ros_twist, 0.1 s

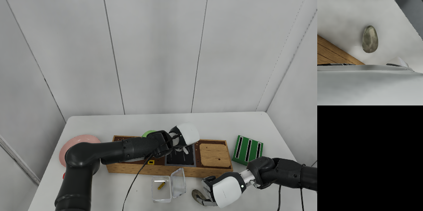R 331 -136 99, 34 33 -88, -70 71 0, 53, tips -62 116 175, -56 191 166, -41 122 106, -58 127 97, -85 124 93. L 502 -76 135, 26 12 -96, 43 -90 0, 10, tips -6 137 182, -6 167 178, 5 124 115, 24 129 113, 45 130 116. Camera 13 36 834, 74 -1 -68, -2 -100 -1

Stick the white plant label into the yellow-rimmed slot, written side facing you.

right_twist: {linear: {x: 0.000, y: 0.000, z: 0.000}, angular: {x: 0.00, y: 0.00, z: 0.00}}
right_gripper: {position: 0.059}
right_thumb: {thumb_x: 0.000, thumb_y: 0.000, thumb_z: 0.000}
right_index: {index_x: 0.000, index_y: 0.000, index_z: 0.000}
right_middle: {middle_x: 0.000, middle_y: 0.000, middle_z: 0.000}
right_ring: {ring_x: 0.000, ring_y: 0.000, ring_z: 0.000}
right_little: {little_x: 0.000, little_y: 0.000, little_z: 0.000}
left_twist: {linear: {x: -0.008, y: 0.006, z: -0.011}, angular: {x: 0.00, y: 0.00, z: 0.00}}
left_gripper: {position: 0.000}
left_thumb: {thumb_x: 0.000, thumb_y: 0.000, thumb_z: 0.000}
left_index: {index_x: 0.000, index_y: 0.000, index_z: 0.000}
left_middle: {middle_x: 0.000, middle_y: 0.000, middle_z: 0.000}
left_ring: {ring_x: 0.000, ring_y: 0.000, ring_z: 0.000}
left_little: {little_x: 0.000, little_y: 0.000, little_z: 0.000}
